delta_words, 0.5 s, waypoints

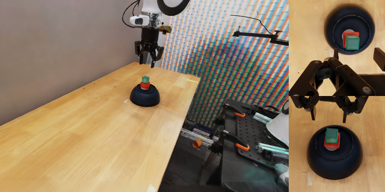R 30 214 651, -1 100 4, 84 3 -54, 62. Camera 406, 5 52 85, 100 -9 0

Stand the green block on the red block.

R right 3 up 8 near 5 tipnear 2 ccw 1 tipright 1 open 1
